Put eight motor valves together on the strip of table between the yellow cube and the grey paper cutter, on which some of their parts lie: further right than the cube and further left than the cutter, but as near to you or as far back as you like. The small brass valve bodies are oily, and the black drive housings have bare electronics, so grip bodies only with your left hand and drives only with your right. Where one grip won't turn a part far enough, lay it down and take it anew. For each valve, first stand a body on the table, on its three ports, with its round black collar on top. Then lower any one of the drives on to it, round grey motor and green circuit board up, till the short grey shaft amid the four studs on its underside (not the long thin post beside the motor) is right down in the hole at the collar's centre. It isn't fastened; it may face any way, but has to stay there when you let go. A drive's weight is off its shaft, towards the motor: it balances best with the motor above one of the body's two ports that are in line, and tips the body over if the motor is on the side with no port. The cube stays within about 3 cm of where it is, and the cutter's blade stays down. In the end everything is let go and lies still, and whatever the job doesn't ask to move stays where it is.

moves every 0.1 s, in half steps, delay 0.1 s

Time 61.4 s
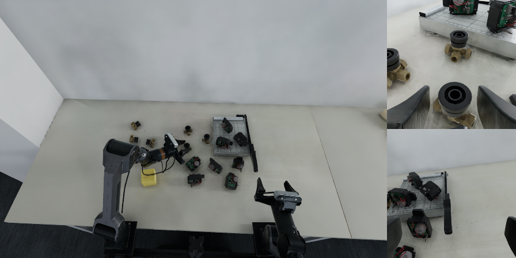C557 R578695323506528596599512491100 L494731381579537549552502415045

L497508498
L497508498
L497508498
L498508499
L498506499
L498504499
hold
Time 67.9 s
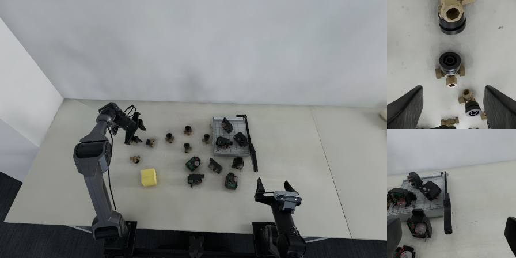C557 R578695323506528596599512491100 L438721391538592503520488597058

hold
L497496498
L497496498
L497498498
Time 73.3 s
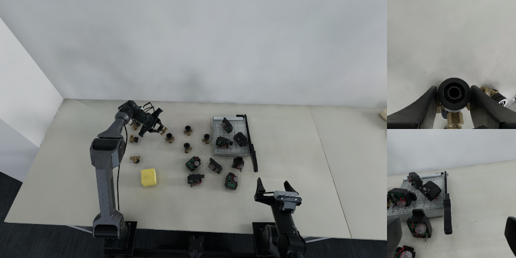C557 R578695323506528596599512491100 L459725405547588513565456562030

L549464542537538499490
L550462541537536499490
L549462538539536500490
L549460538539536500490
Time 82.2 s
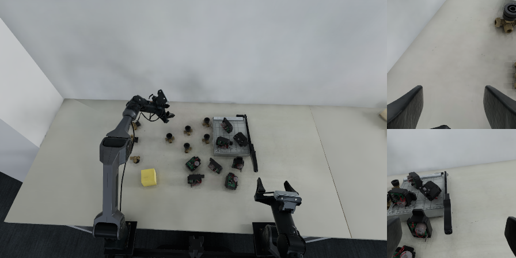C557 R578695323506528596599512491100 L471718426559572537543511410058

L437496489496500509500
L434498487494500508500
L429498484493500510500
L421498478494500513500
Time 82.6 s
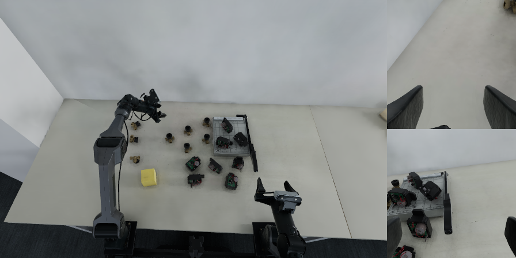C557 R578695323506528596599512491100 L460717425555575537544512411058

L409496477494498513500
L406496475494498513500
L408496472491498513500
L410496468491498513500
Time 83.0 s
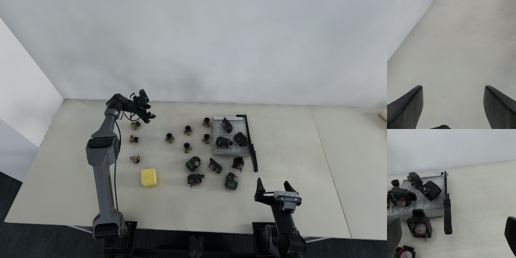C557 R578695323506528596599512491100 L446717423550579537545513412058

L419496467491500513500
L428496468491500510500
L441498473492500509500
L455508477493500507500
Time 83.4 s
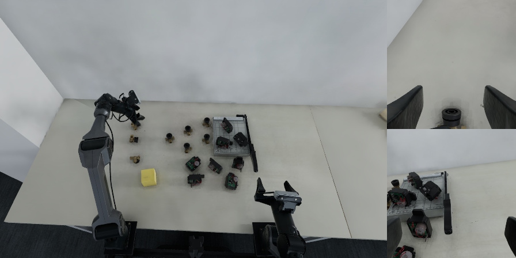C557 R578695323506528596599512491100 L434716420544582536546513412058

L467516480494500506500
L475520483495500504500
L480518487495500504500
L481516489
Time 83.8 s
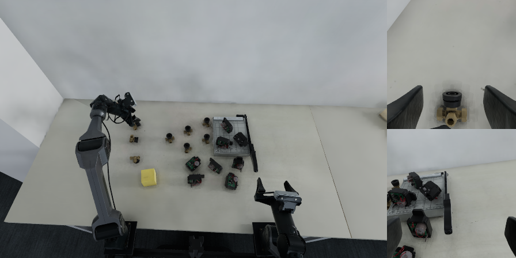C557 R578695323506528596599512491100 L428718418542584534547512412058

L481514492
L481518492495500504500
L481522492495500504500
L483522493495500504500
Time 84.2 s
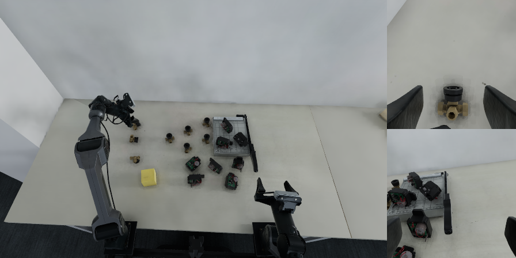C557 R578695323506528596599512491100 L426719417541585533547512412058

L486516493
L489512495
L492510494
L493510496
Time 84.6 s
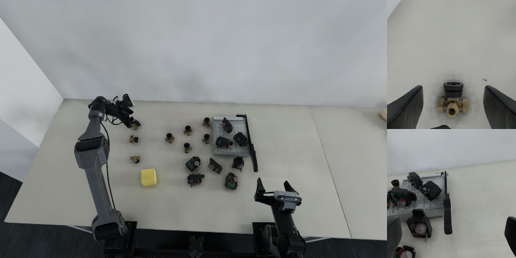C557 R578695323506528596599512491100 L425720417541585533547511412058

L493510496
L493508496
L495506497
L499504497
hold
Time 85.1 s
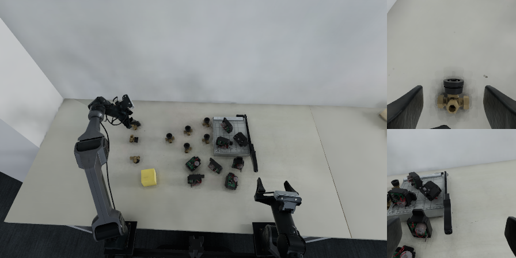C557 R578695323506528596599512491100 L424721417540586532547511412058

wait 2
L507524504
L512546511
L519564518
L523570523
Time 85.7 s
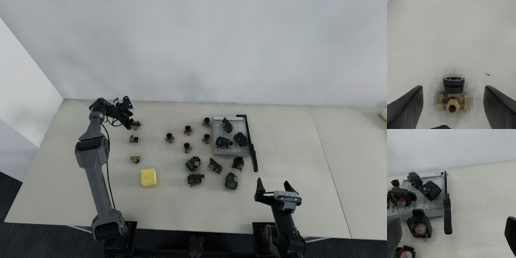C557 R578695323506528596599512491100 L424725417539586531547510412058

L527554521
L524538518
L518518520506498499500
L514508519506498499500
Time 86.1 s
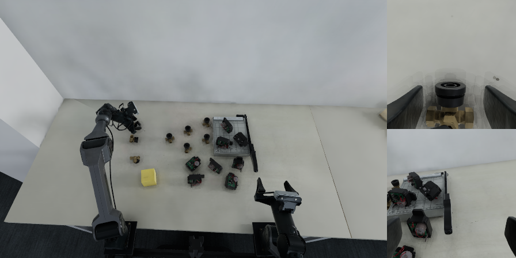C557 R578695323506528596599512491100 L426736418539587530547509412058

L512500515506498499484
L511494512506500499484
L511490512506500499493
L510492509
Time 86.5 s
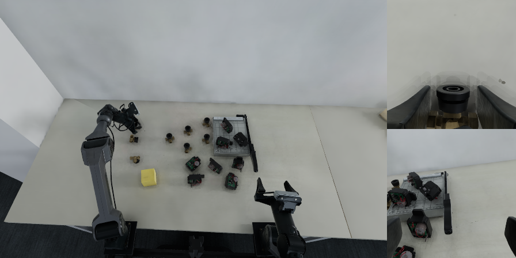C557 R578695323506528596599512491100 L426738419539587531547510412043

L510492509
L512492508
L510492507
L507494504
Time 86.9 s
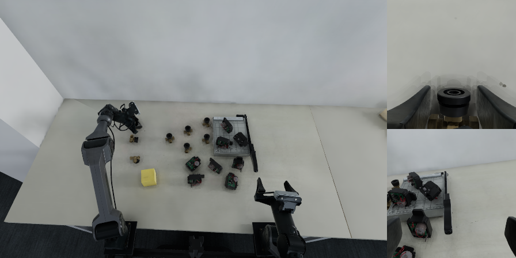C557 R578695323506528596599512491100 L427738419539587531547510413043

L502494504501500498474
L499496502500500500474
L499496502500500500486
L499496502500500500487
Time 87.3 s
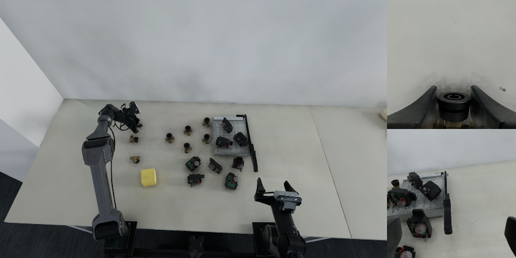C557 R578695323506528596599512491100 L428737420540586532547511413030

L499496502500500500487
L505468496501504503490
L511442491499506504490
L532444471497516512490
L551454453495526521490
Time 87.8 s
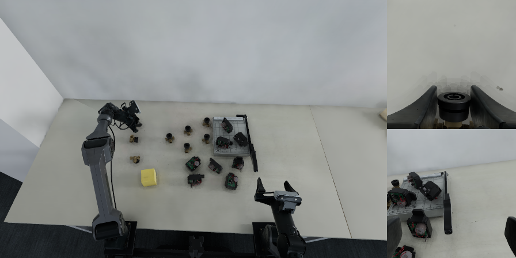C557 R578695323506528596599512491100 L428735420539587532546511412030

L545474458495522518490
L546496446492526519490
L545504436492530523490
L545502426494536527490
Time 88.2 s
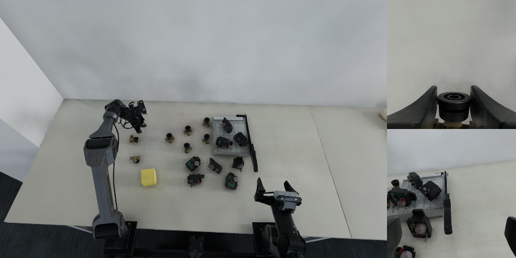C557 R578695323506528596599512491100 L437729413533591524531514406030

L548498426496540531490
L543496430499540531490
L536494433500540529490
L529494432501540527490
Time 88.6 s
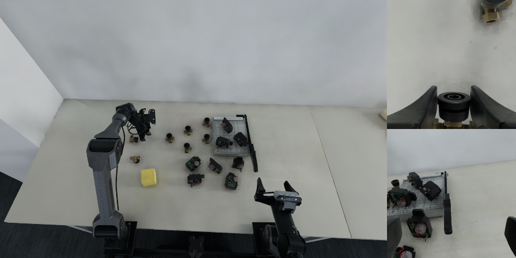C557 R578695323506528596599512491100 L445730400523596514508512401030

L525494430501540527490
L521496432503540528490
L517498439502538526490
L510500456502530518490
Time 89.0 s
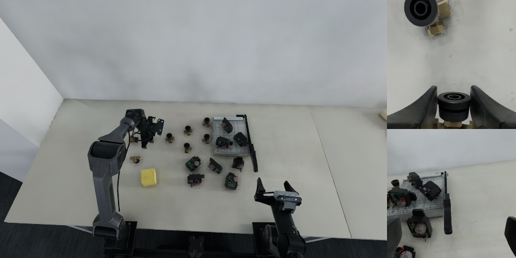C557 R578695323506528596599512491100 L450729388512599509484511402030

L503512471503520514490
L498522482503512509490
L496526488503510507490
L497522491503508507490
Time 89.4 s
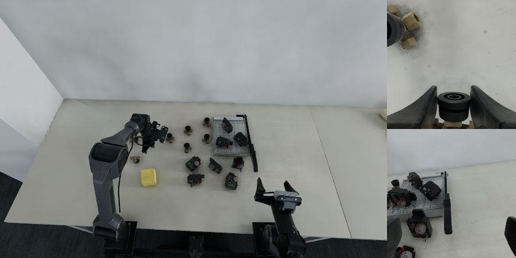C557 R578695323506528596599512491100 L452731383507599508472510404030

L498520492501508506490
L498522492501506506490
L498524489499506504490
L498526489499506504490
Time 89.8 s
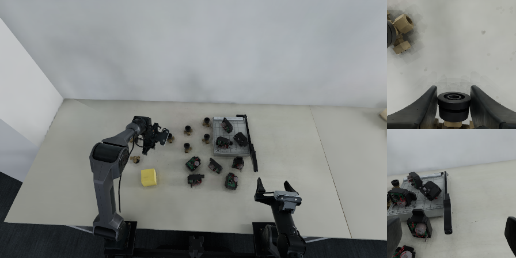C557 R578695323506528596599512491100 L452733383505599510469511405030

L496524488499506504490
L497518491499506504490
L496512492
L496510495
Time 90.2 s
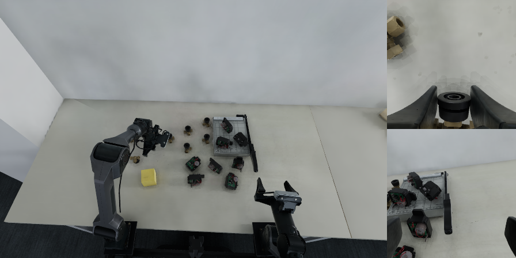C557 R578695323506528596599512491100 L452735382505599510468511406030

L496510495
L496510495
L496508495
L496508495
L498506496
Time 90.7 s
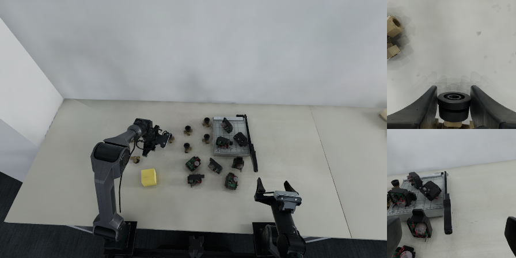C557 R578695323506528596599512491100 L452736382504599510467510406030

hold
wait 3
L500504500
L500510500
L500508500
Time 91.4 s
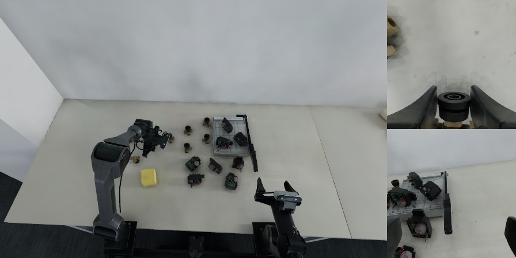C557 R578695323506528596599512491100 L451737381503600509466510406030

L500506500
L500502500500500500516
L500500500500500500516
L500500500500500500510
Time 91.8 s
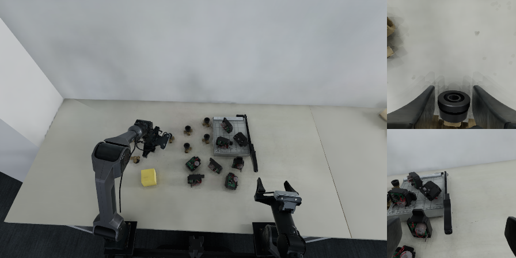C557 R578695323506528596599512491100 L451738381503600509466510406040

hold
hold
hold
L499474497
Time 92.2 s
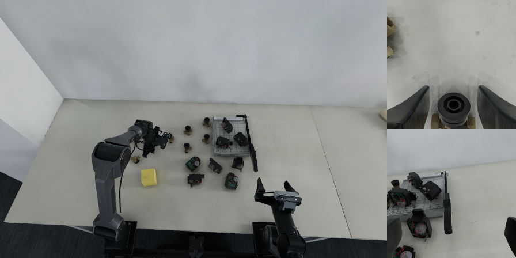C557 R578695323506528596599512491100 L451738381503600509466510406045

L501448496
L505422489499500509500
L511408483497502519500
L513422485498500532513
L512440486500496539513
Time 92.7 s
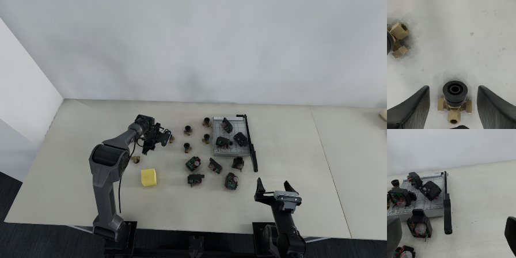C557 R578695323506528596599512491100 L453727380498600510463508407048

L510452492506492541507
L507454497511490541500
L499474502508490532500
L493494503503490524500
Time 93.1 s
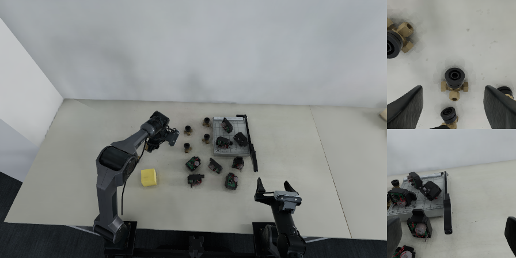C557 R578695323506528596599512491100 L457719380477596514462504407058

L489512502500490517500
L489516502499490516500
L492514502500492514500
L493508500499492512500
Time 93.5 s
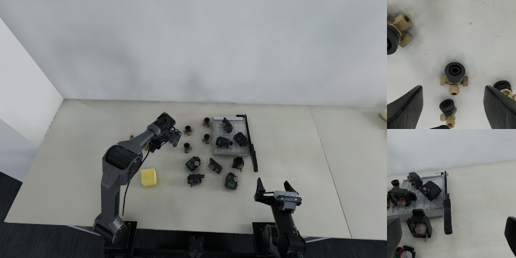C557 R578695323506528596599512491100 L456721380467593514465501406058

L494502498500494507500
L496498499499496504500
L496496499
L496498499
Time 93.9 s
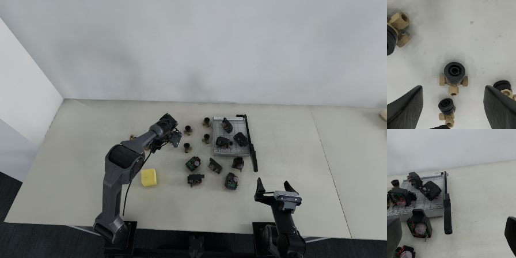C557 R578695323506528596599512491100 L456722380464592514466500406058

L496498499
L497498498
hold
hold
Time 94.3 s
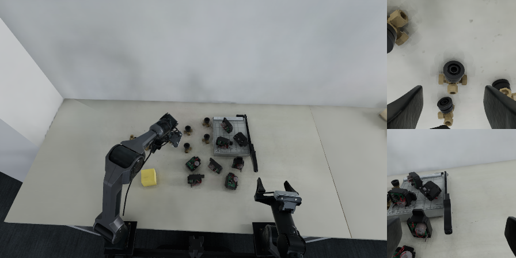C557 R578695323506528596599512491100 L455722380463592513467500406058

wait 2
L487522505501502498500
L474542509501504498500
L471566511
L468578515499504497500
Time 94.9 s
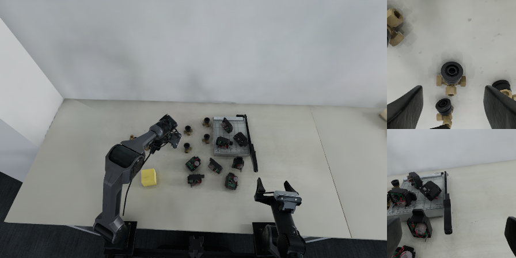C557 R578695323506528596599512491100 L454725380462592513466499406058

L475568512
L483554508
L488536504
L491528503
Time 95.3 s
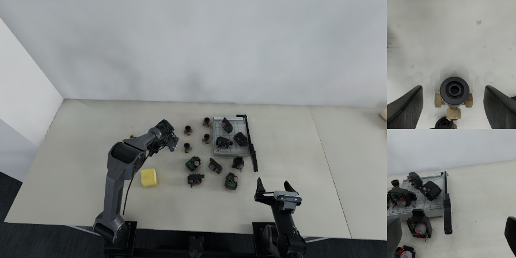C557 R578695323506528596599512491100 L451734382463592513465499407058

L493518503501500498484
L493512503501500498484
L493508500501500498492
L493506500
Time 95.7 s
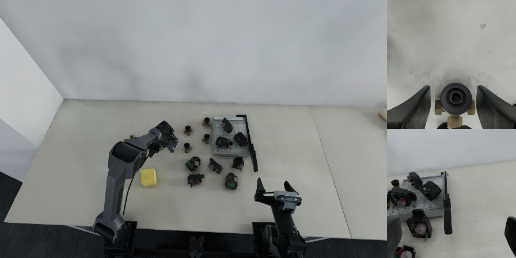C557 R578695323506528596599512491100 L450737382463592514464500407043

L493506500
L494506501
L494504501
hold
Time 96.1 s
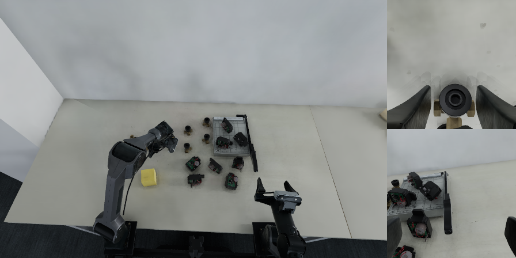C557 R578695323506528596599512491100 L450738382464592514464500407043

L498500499500500500474
L500498500500500500474
L502498501500500500487
L502498501500500500487
